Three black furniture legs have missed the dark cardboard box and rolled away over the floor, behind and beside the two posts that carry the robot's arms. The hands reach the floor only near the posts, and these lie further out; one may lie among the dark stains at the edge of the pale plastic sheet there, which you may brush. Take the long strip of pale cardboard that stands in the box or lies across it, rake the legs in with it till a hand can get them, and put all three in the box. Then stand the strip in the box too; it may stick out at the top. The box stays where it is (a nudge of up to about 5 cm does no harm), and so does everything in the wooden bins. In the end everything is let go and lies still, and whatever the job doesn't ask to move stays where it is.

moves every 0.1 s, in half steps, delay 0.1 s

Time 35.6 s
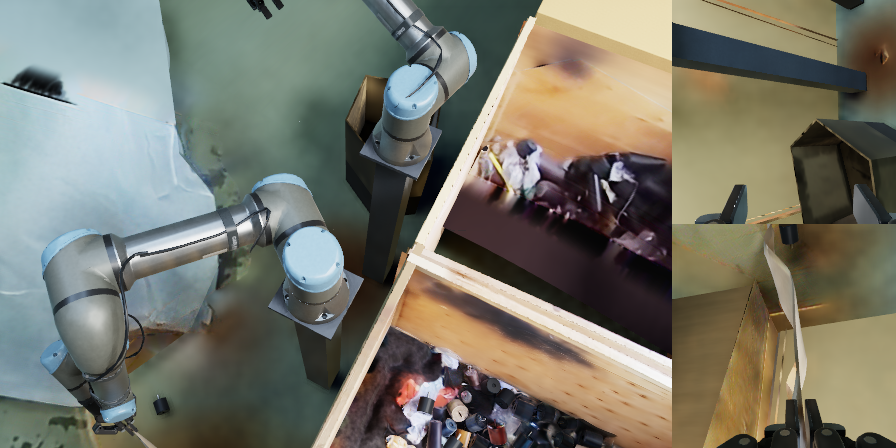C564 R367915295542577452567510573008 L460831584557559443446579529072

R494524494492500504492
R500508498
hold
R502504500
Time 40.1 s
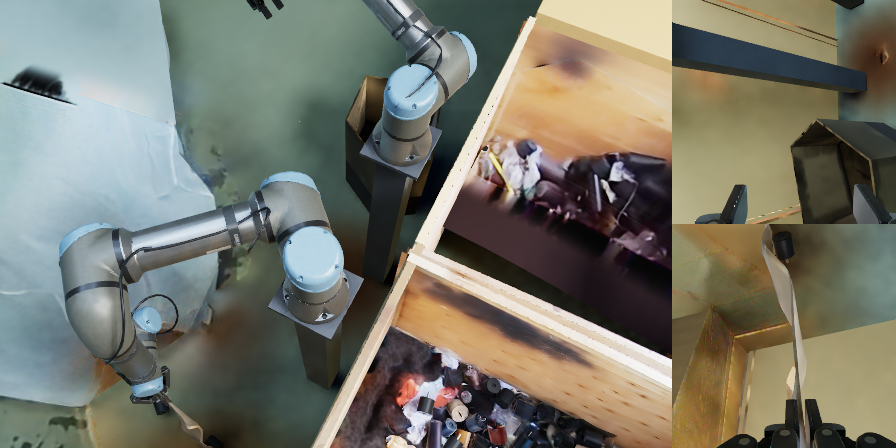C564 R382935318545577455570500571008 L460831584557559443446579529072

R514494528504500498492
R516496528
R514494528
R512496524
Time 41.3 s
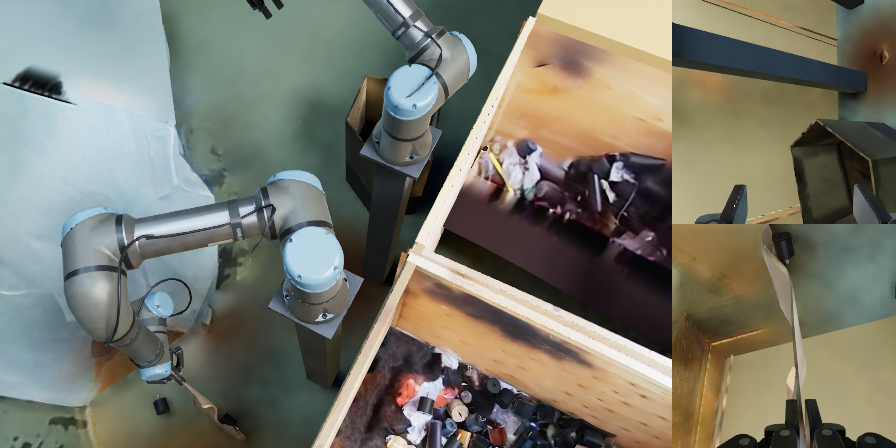C564 R391935333547578458570496571008 L460831584557559443446579529072

R514496528
R516496526502500500492
R514496526
R510496522504500500492
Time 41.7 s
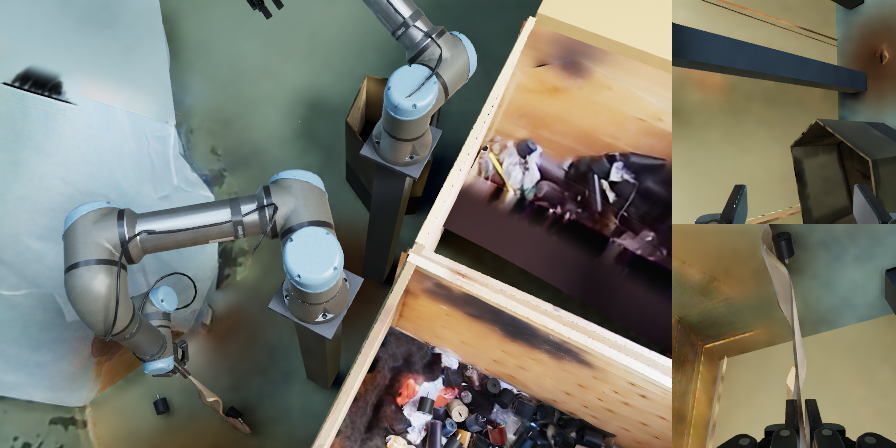C564 R394934337547578459570494571008 L460831584557559443446579529072

R510496524
R512496524502500500492
R514496528502500498492
R514496528
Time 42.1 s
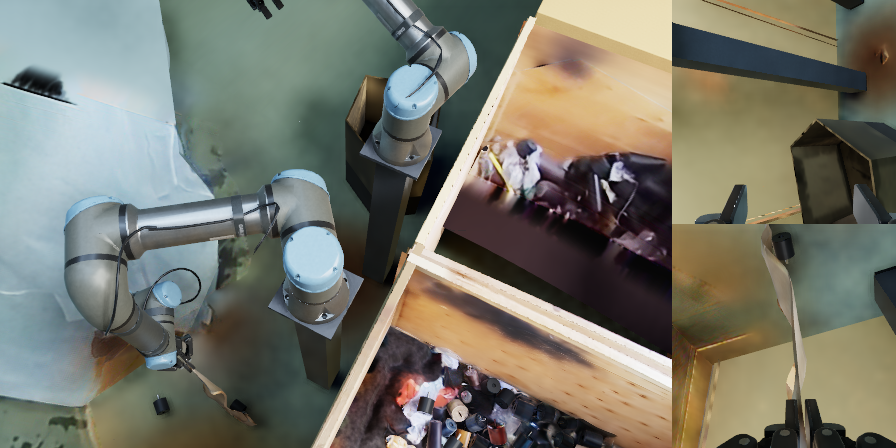C564 R397934342548578460570493571008 L460831584557559443446579529072

R516496528
R512496524502500500492
R510496524
R512496524504498500492
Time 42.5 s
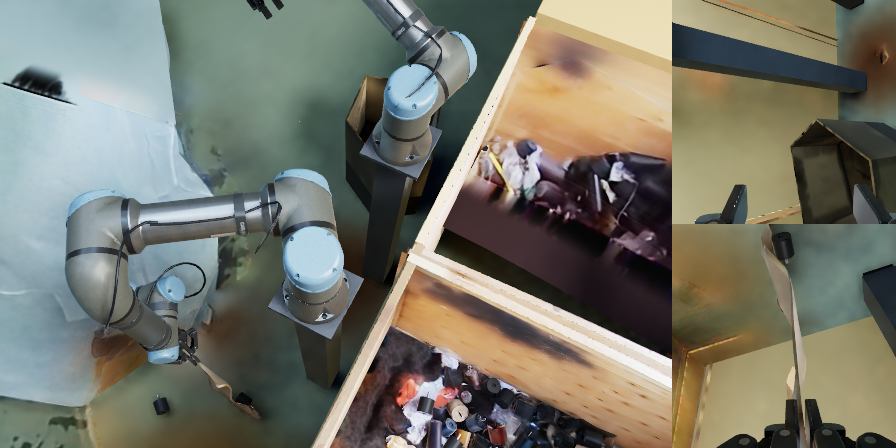C564 R400934347549578461570491571008 L460831584557559443446579529072

R516498528
R514498528
R514496528502500500492
R512496524
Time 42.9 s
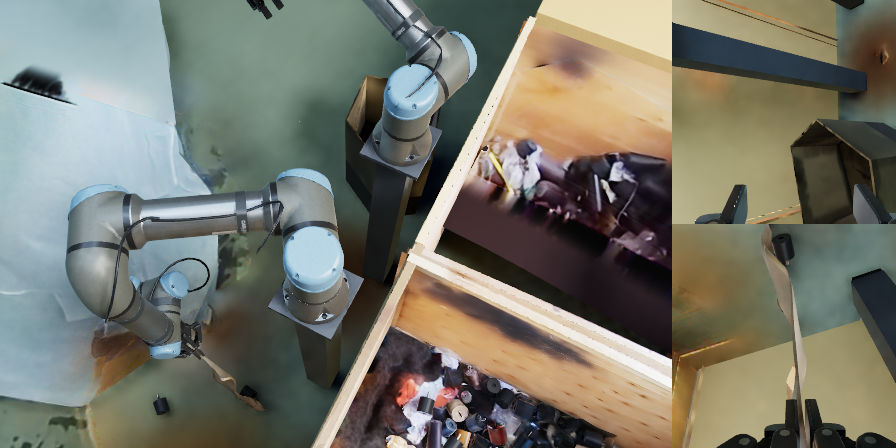C564 R403934352549579463570490571008 L460831584557559443446579529072

R512496524502500498492
R512498526
R516498528502500498492
R516498528
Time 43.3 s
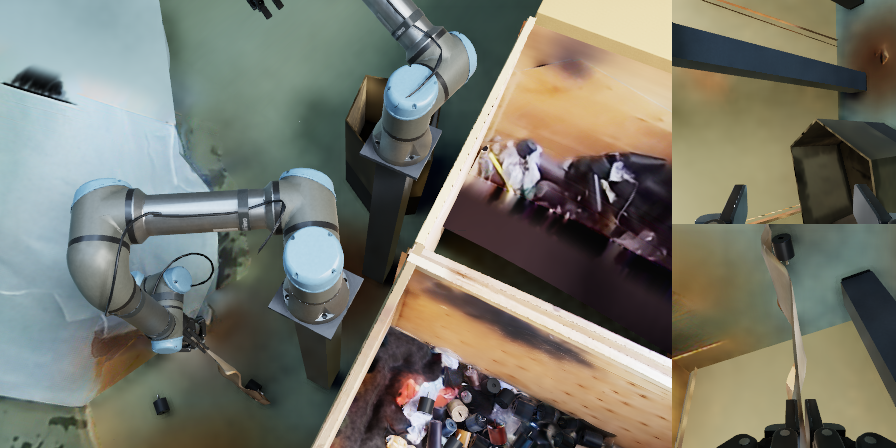C564 R406934356550578464570488571007 L460831584557559443446579529072

R516498528504500500492
R512496524
R510496522
R510496524502500500492
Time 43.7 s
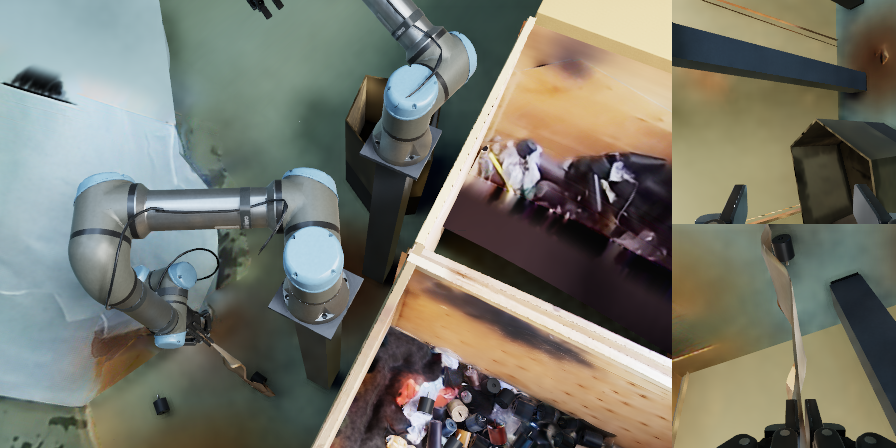C564 R409934361551579465570487571007 L460831584557559443446579529072

R514498528
R514498530504500498492
R516498528
R514498524
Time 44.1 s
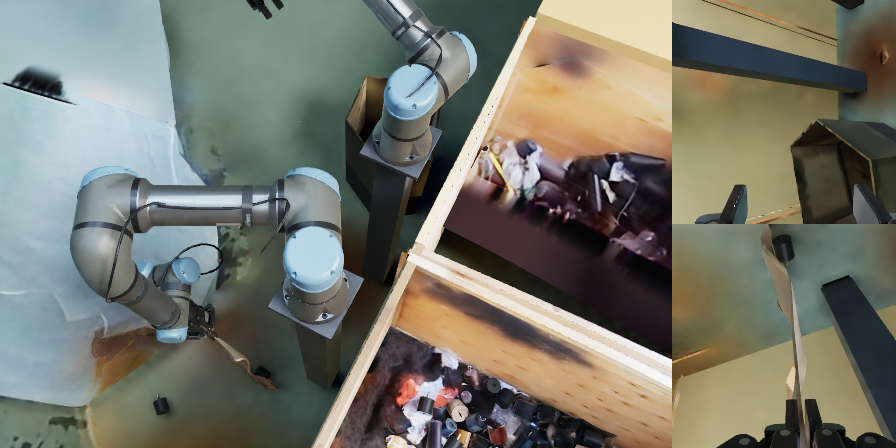C564 R412934366551579466570485570007 L460831584557559443446579529072

R514498524
R512498526502500500492
R514498528
R516498528504500498492
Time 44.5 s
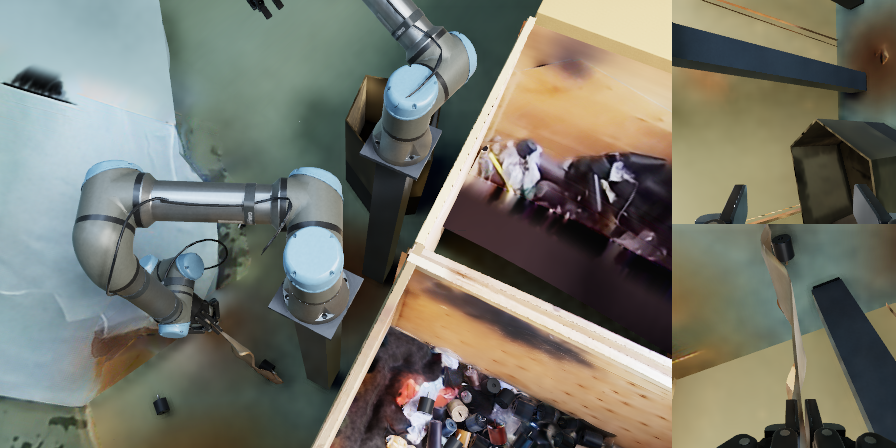C564 R415934370552579467569484570007 L460831584557559443446579529072

R516498528
R514498524
R512498524
R514498526502500498492
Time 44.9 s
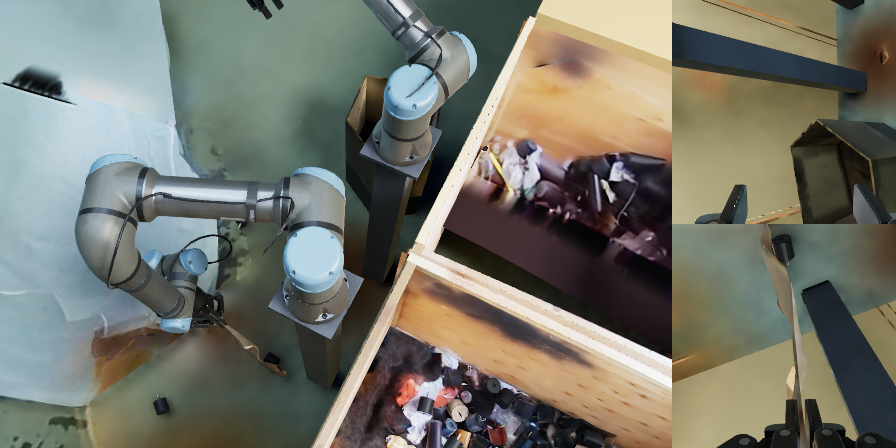C564 R418935375553579468569482570007 L460831584557559443446579529072

R516498530
R516498528504500498492
R514498528
R512498524
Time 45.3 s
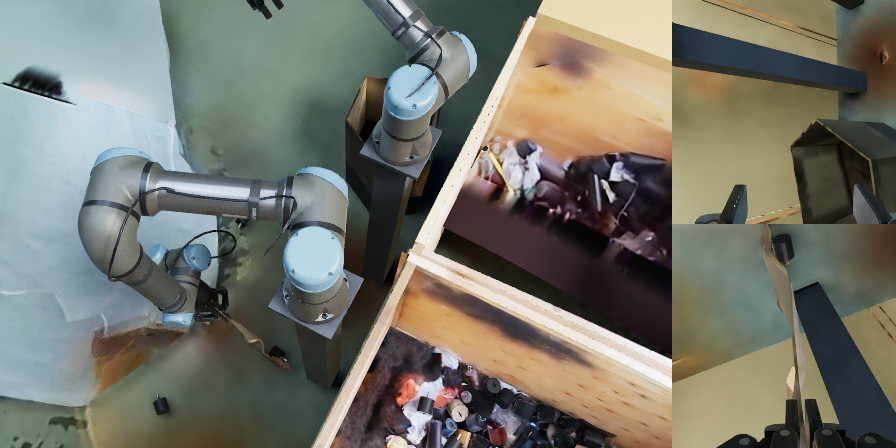C564 R421935380554578469569481570007 L460831584557559443446579529072

R512498526502500500492
R512498526
R516498528504500498492
R516498528
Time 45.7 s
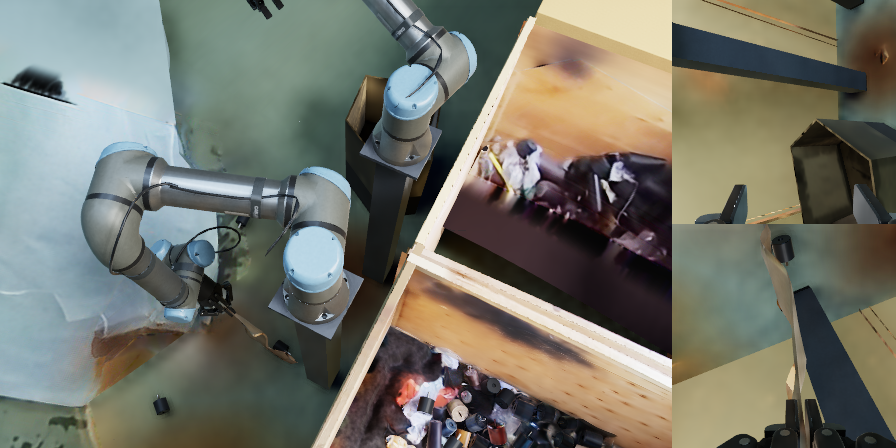C564 R424935384554579470569479569007 L460831584557559443446579529072

R516498528
R512498526
R514498526502500500492
R514498526
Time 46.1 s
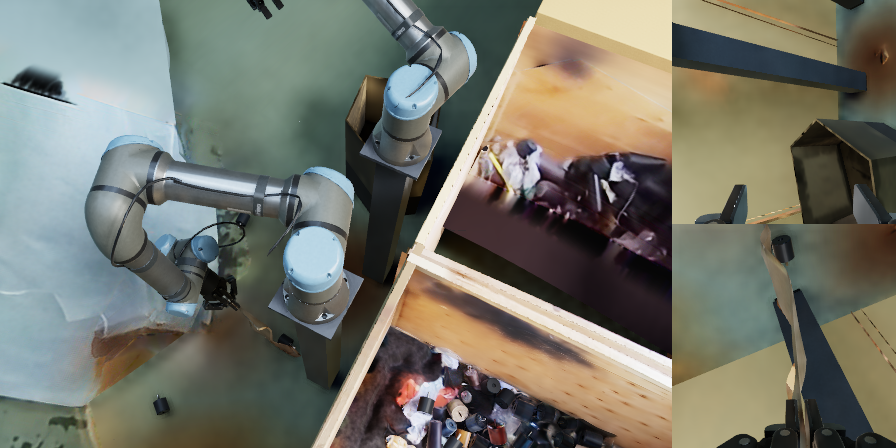C564 R427935389554579470569478569007 L460831584557559443446579529072

R516500528504500498492
R514500528
R516500528
R514500526502500500492
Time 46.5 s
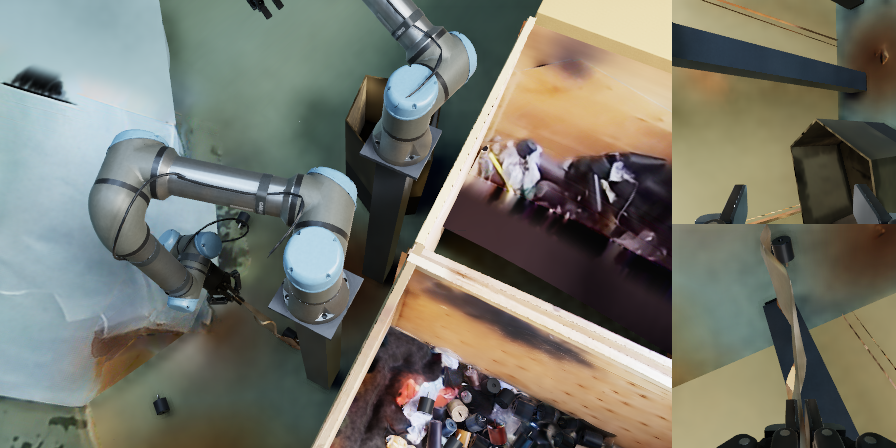C564 R430935394555579472569476569007 L460831584557559443446579529072

R516500524
R518500526504500498492
R518500528
R518500528
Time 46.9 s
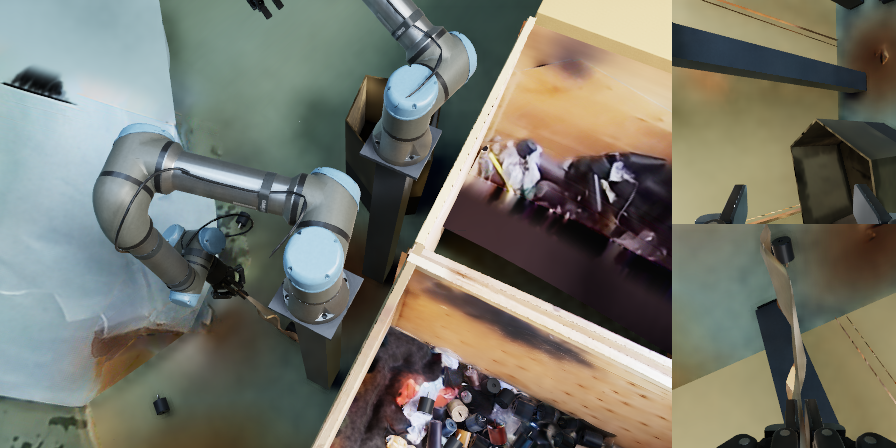C564 R432935399555579473569475568007 L460831584557559443446579529072

R518500528502498498492
R516502524
R516502526
R518502526502500498492
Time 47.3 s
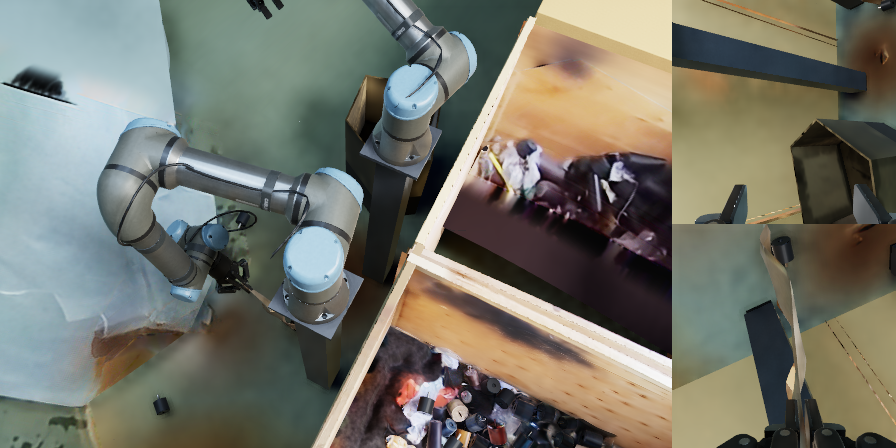C564 R436935403556578474568474568007 L460831584557559443446579529072

R520500528
R518502528
R518502528502500498492
R516502524
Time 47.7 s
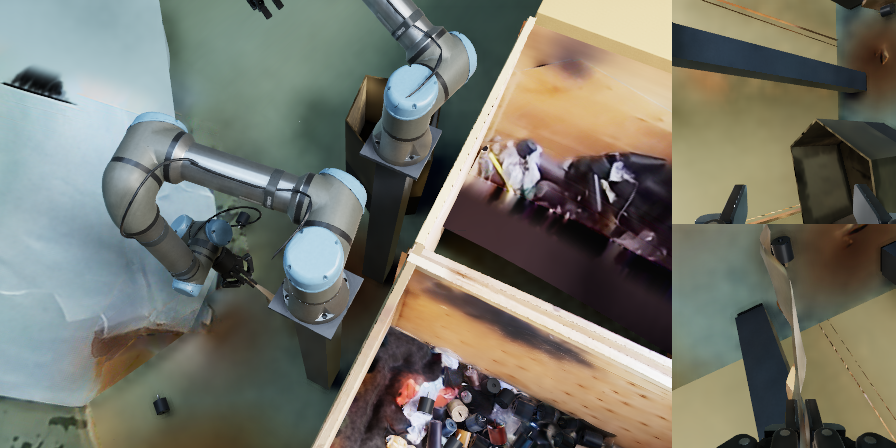C564 R439936408557578475568472568007 L460831584557559443446579529072

R516502524
R516502526502500500492
R518502528504500498492
R520502528
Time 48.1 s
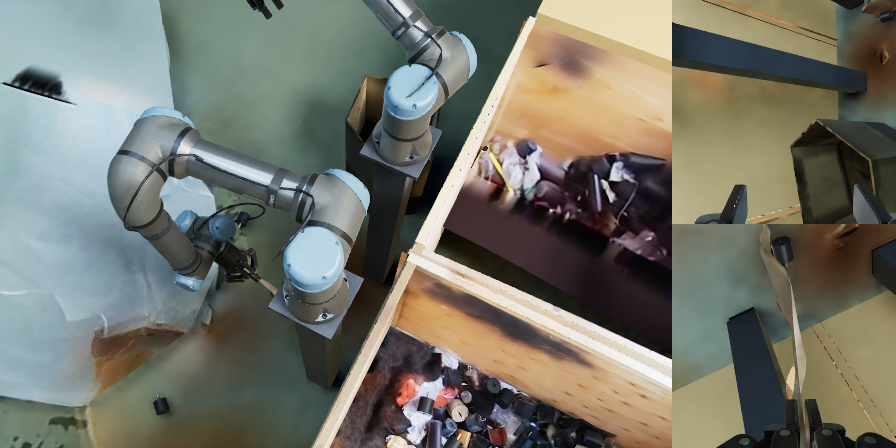C564 R441936413558578476568471568007 L460831584557559443446579529072

R520502528
R516502524
R516500522502500498492
R516502524
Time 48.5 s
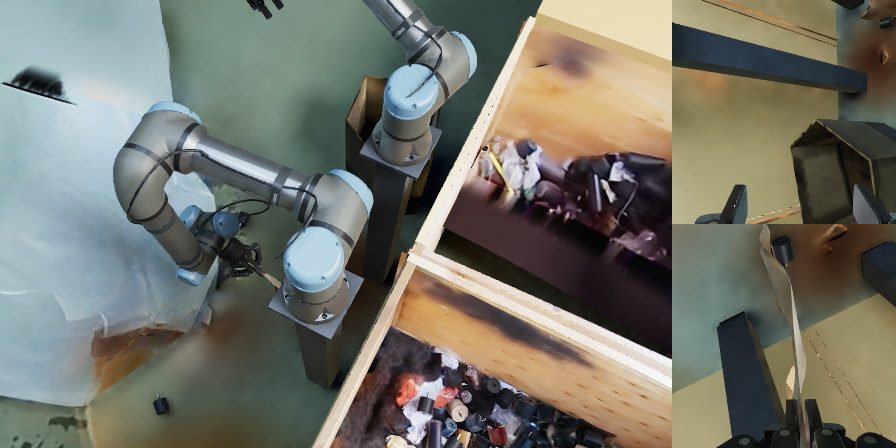C564 R445937417558578477568470567007 L460831584557559443446579529072

R518502528504500498492
R518502528
R520502528
R516502524502500498492
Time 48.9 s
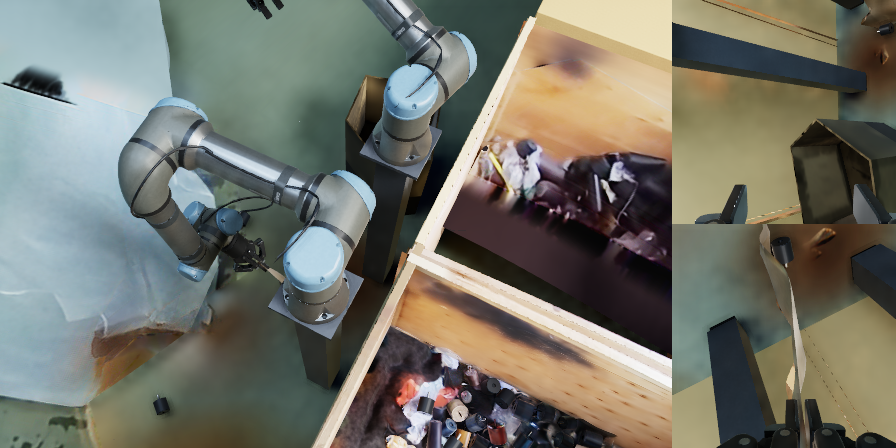C564 R448937422559578478567468567007 L460831584557559443446579529072

R514500524
R514498522
R516498524502500500492
R512498522
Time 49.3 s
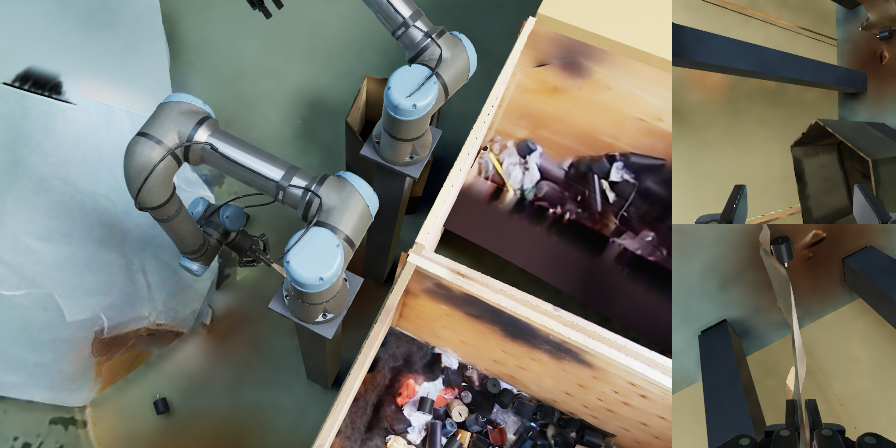C564 R451937426560577478567467566007 L460831584557559443446579529072

R510498520504500500492
R510498518
R508490520
R510480520502500498492
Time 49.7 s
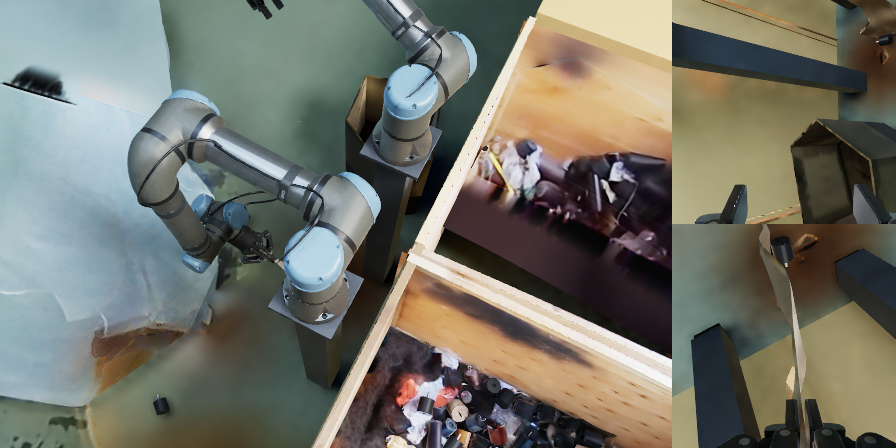C564 R453937429560577480567466566007 L460831584557559443446579529072

R506480516
R502476508
R496474500
R494472496
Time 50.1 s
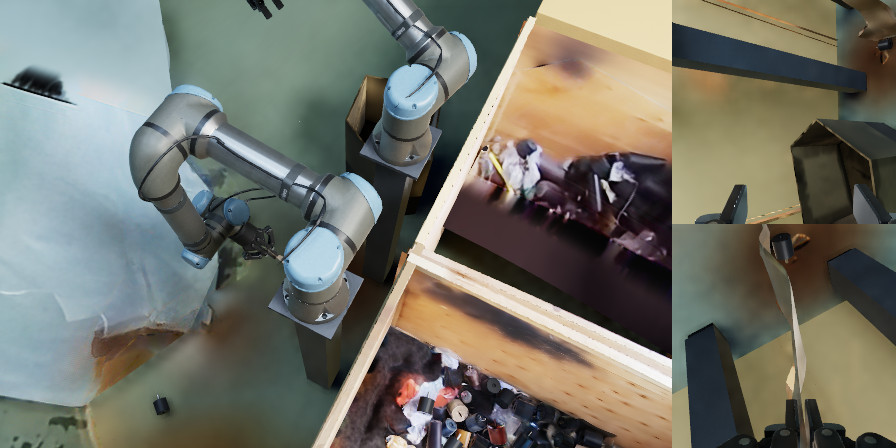C564 R454934432561577480567464566007 L460831584557559443446579529072

R492480494
R494488498
R496494500
R498496502
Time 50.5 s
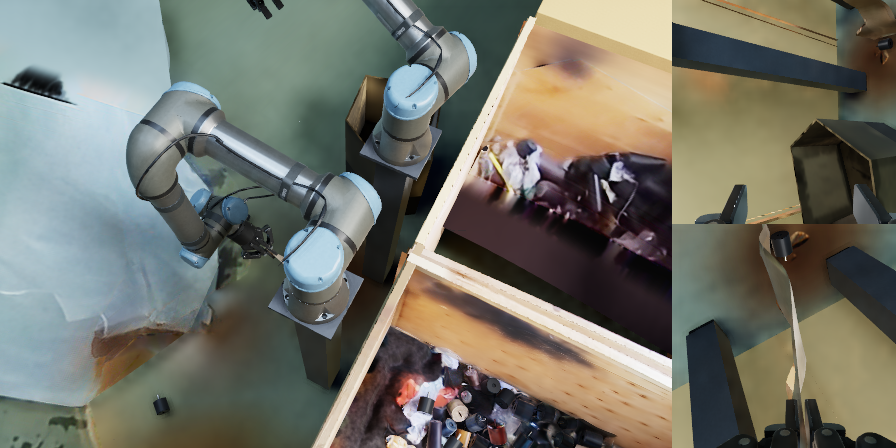C564 R454931431561577480567464566007 L460831584557559443446579529072

R498496502
R498496502
R496498502
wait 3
R476498496500500502492
R418490479498504508492
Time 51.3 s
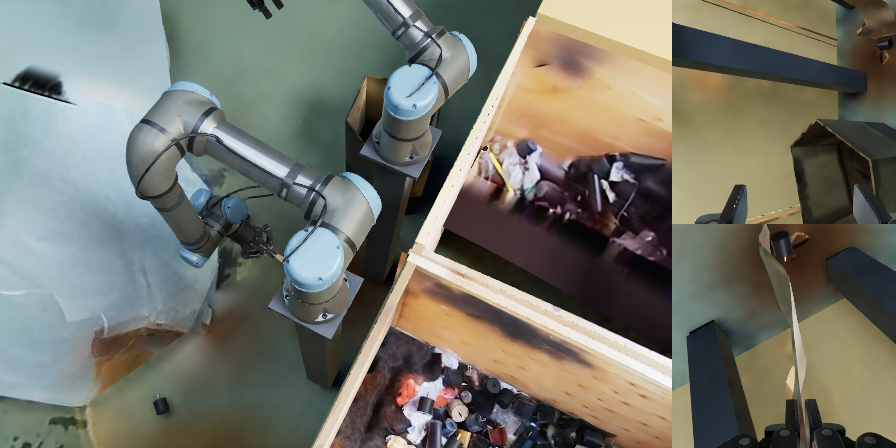C564 R453930431561577480567464565007 L460831584557559443446579529072

R335476450492510516492
R259454412486516522492
R214430374480516524492
R307446407486510516492
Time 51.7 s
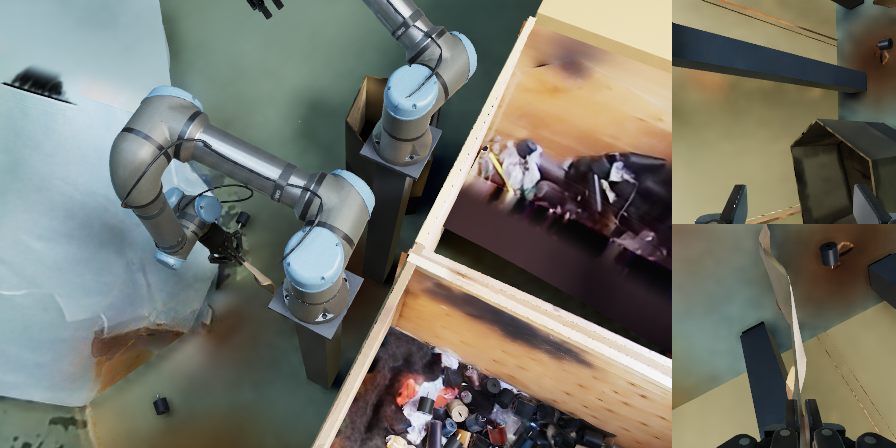C564 R422925420551581472574475563007 L460831584557559443446579529072

R308430385482510514492
R302408359478512514492
R322418373480510512492
R358416380482508510492
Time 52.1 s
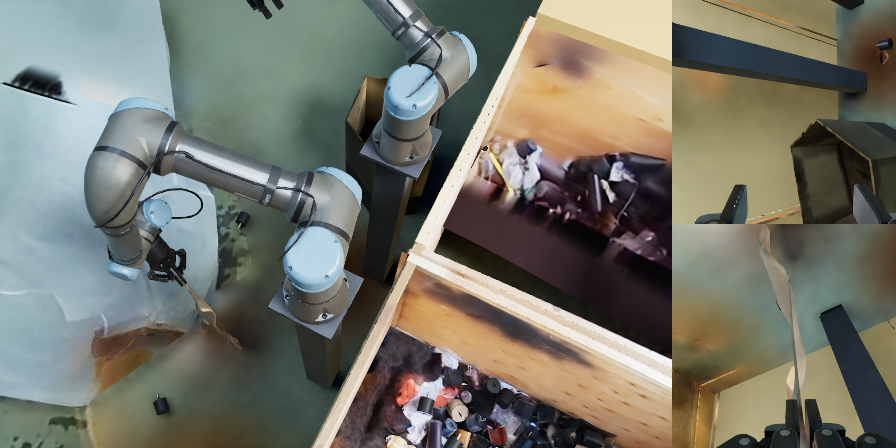C564 R384911397541581458580490559007 L460831584557559443446579529072

R384422388484506506492
R384420384484506506492
R449462447492502502492
R488490486
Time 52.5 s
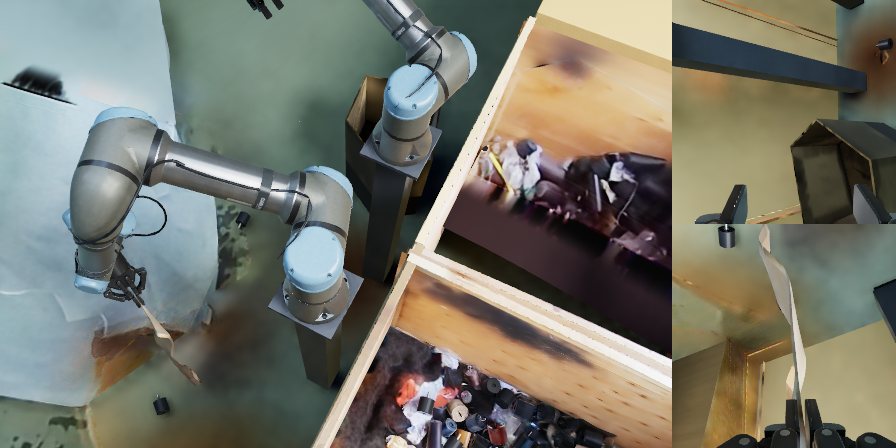C564 R364898378536578449582499557007 L460831584557559443446579529072

hold
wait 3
R462532473498506504492
R389598408492520512492
R342654346484530518492
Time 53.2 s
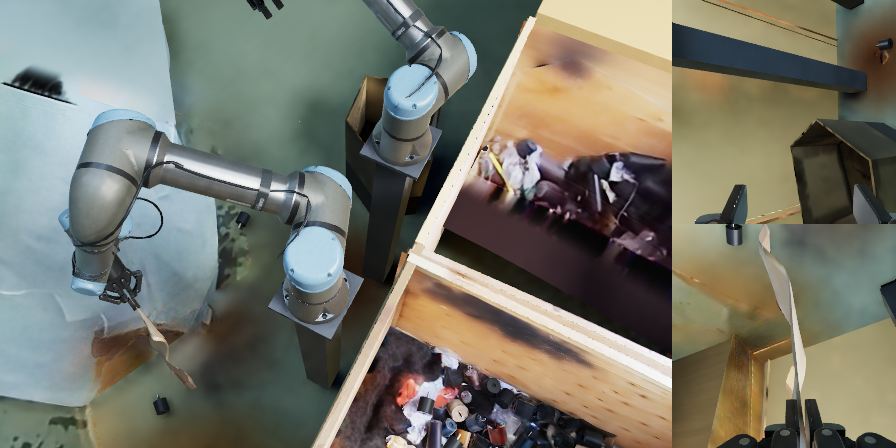C564 R359900375533578447584501555007 L460831584557559443446579529072

R372642348482526516492
R443576417490512506492
R490524478
R504504500
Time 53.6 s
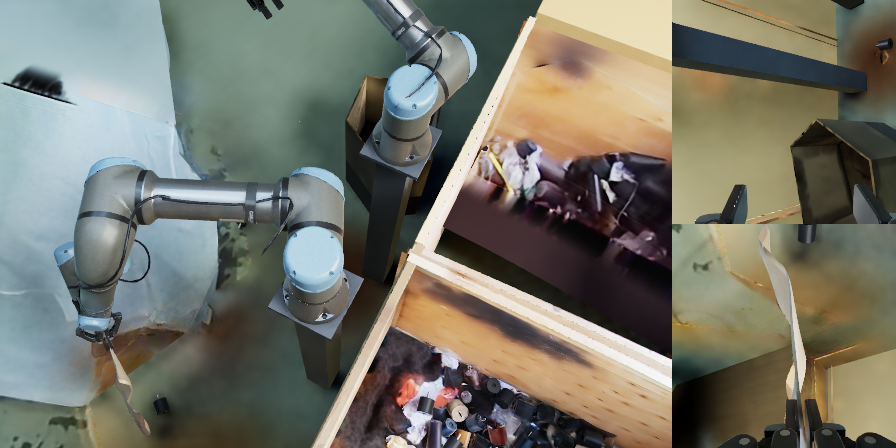C564 R339920353520576438590512543007 L460831584557559443446579529072

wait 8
L492514494500498500500
L474552476500490500500
L451610445498482500500
L433670411496472500500
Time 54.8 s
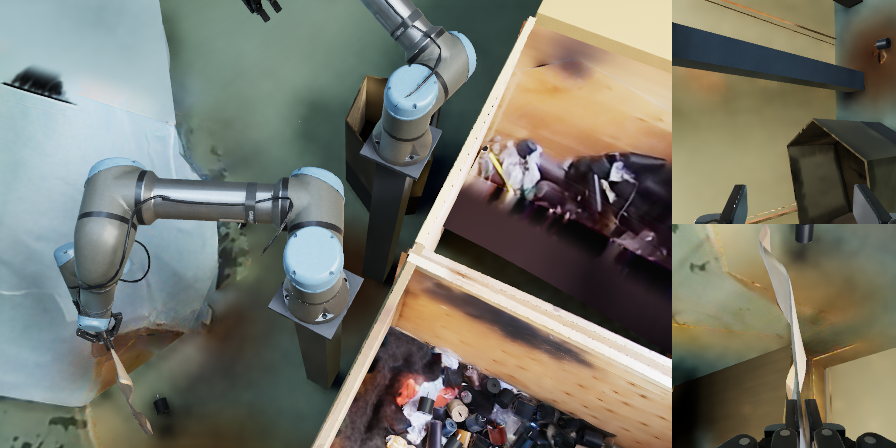C564 R340920353520576438590511543007 L457836582559560445445579527072

L428712379496466500500
L436742351496460500500
L457756327496456500500
L482668384498470500500
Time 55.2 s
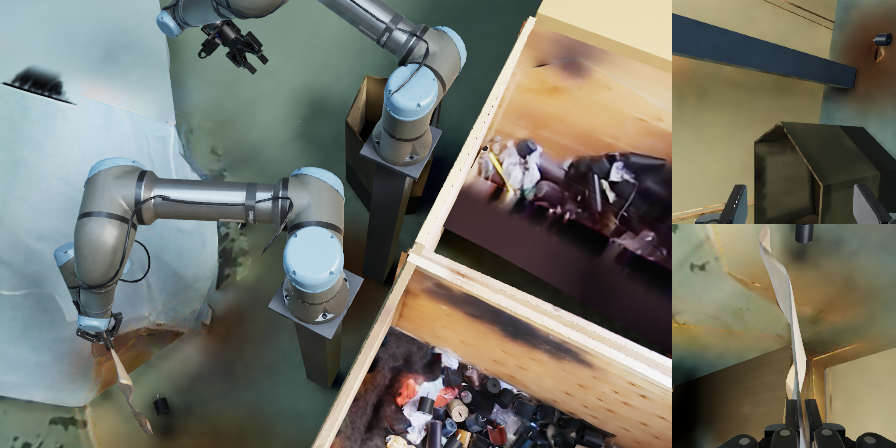C564 R340920353520576438590511543007 L444874560569559458440579513072

L500664376498468500500
L520680362498464500500
L520656376496470498500
L540642387498472498500
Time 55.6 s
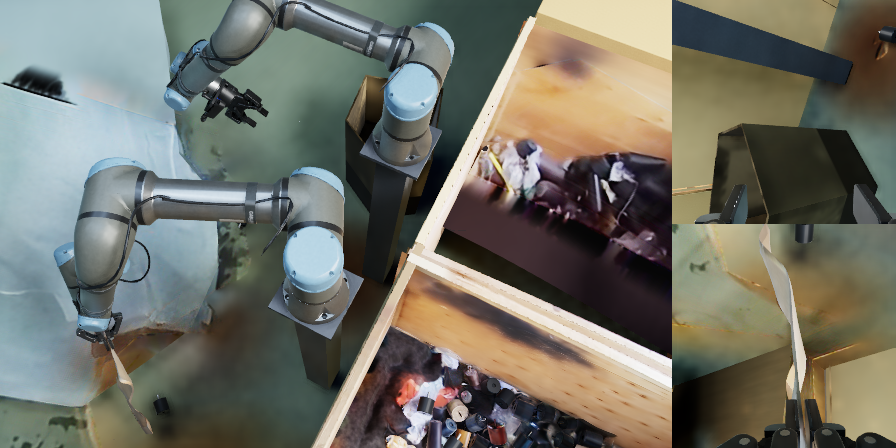C564 R340920353520576438590511543007 L444907535576559473439579499072

L556642387498470498500
L582676359496460498500
L582638391496466498500
L571600421498474500500
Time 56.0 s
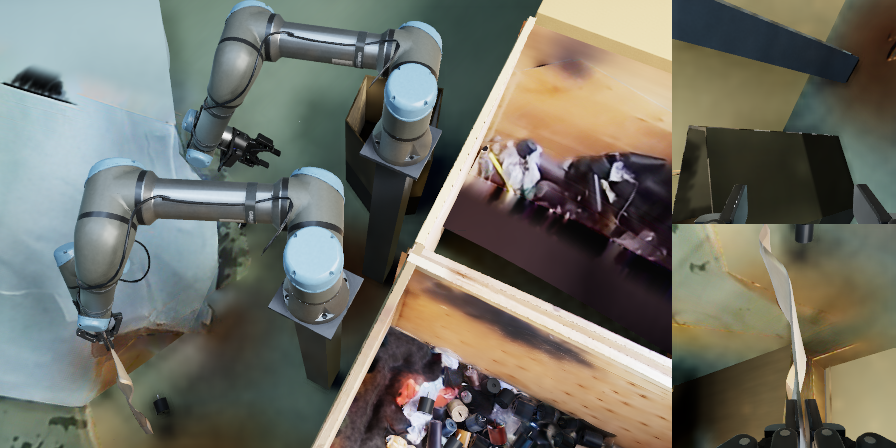C564 R340920353520576438590511543007 L454933515581558488441579485072

L551560453498484500500
L526526480500492500500
L510508496
L504502498
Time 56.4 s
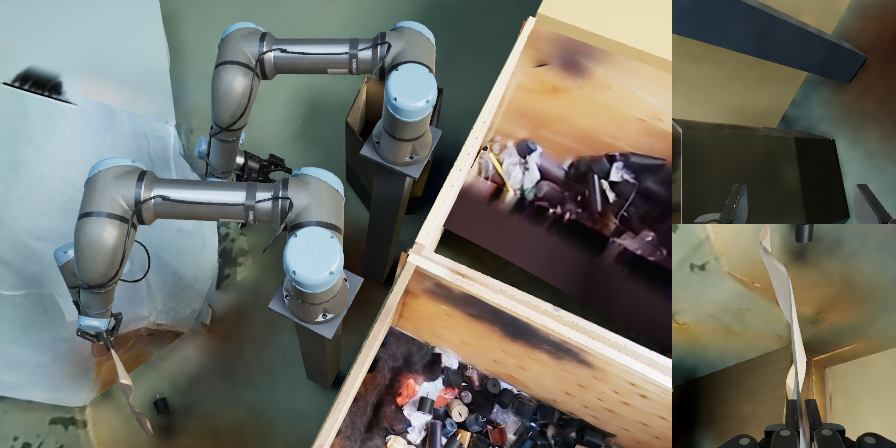C564 R340920353520576438590511543007 L462943507581558495442579479072

hold
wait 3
L500510494
L494534478500494504500
L485570452504488510500
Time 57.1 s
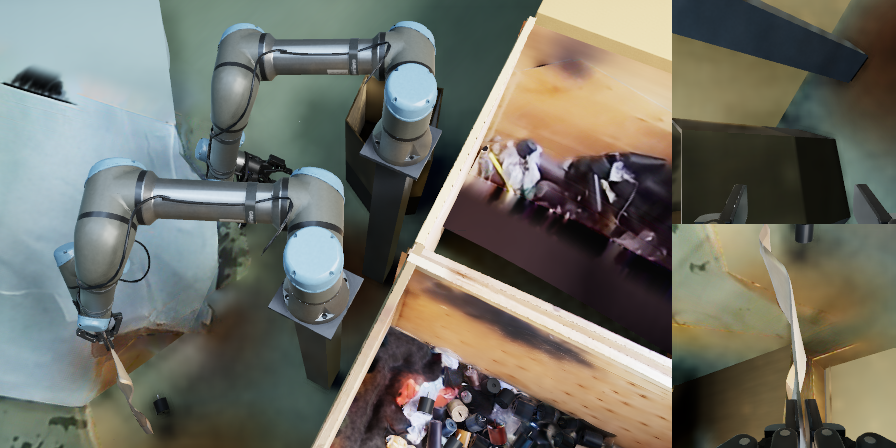C564 R340920353520576438590511543007 L462944506581558496443579479072

L479604424506480518500
L481632402506474524500
L490652384504468528500
L502666370502464532500
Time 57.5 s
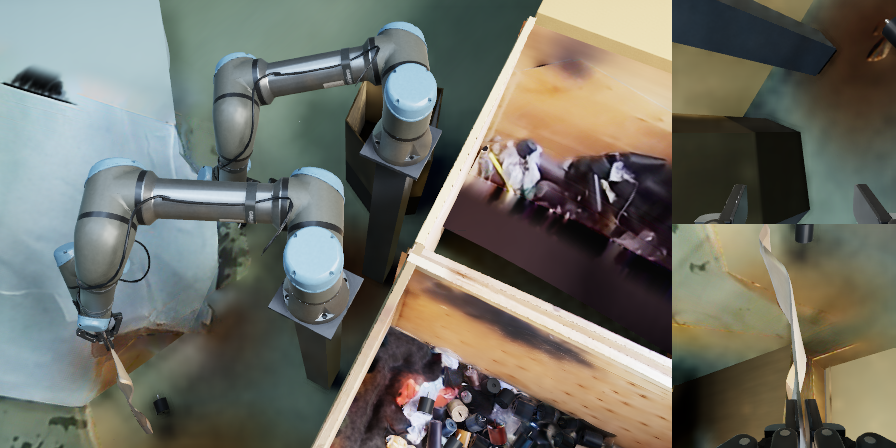C564 R340920353520576438590511543007 L459964492574567508437573473072

L516672362500462534500
L534672362497460536500
L550664369493460536500
L566652381489460536500
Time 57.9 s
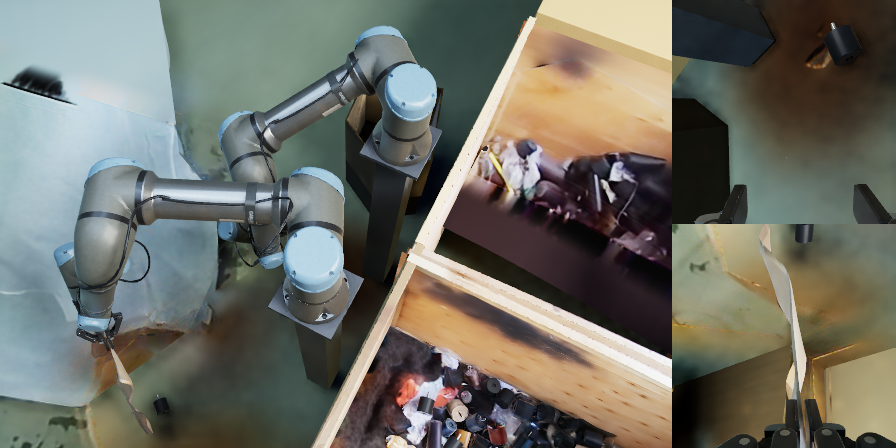C564 R340920353520576438590511543007 L462994467553581523431558457072

L578636397486460534500
L585618415484462532500
L585596435482464528500
L581576453480468524500
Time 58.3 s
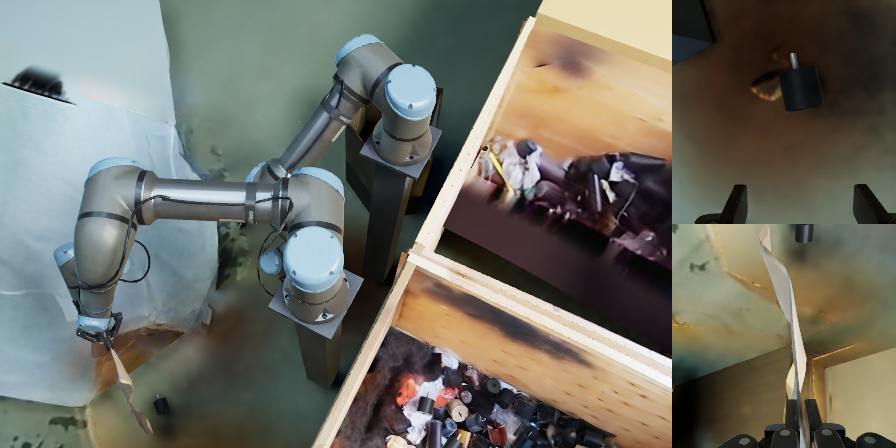C564 R340920353520576438590511543007 L476999449529592525434538435072

L572560469482472520500
L560544481484478516500
L544528491488484512500
L526514496492490506500
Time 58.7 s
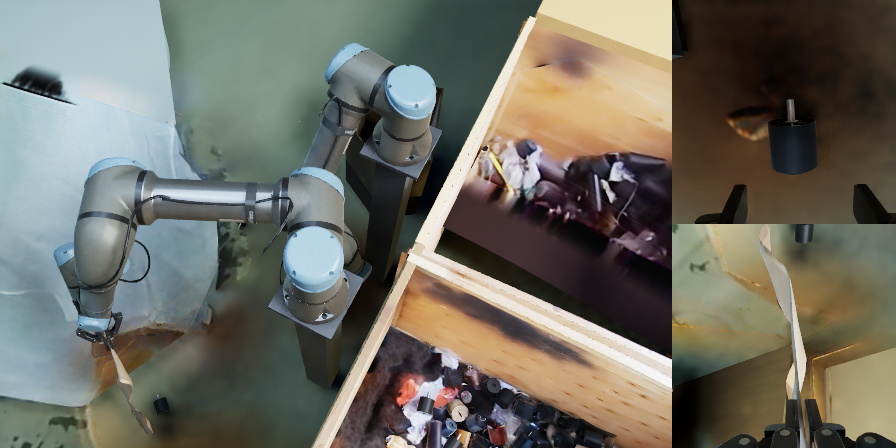C564 R340920353520576438590511543007 L488999443513597518442523421072

L512506498496496502500
hold
hold
hold
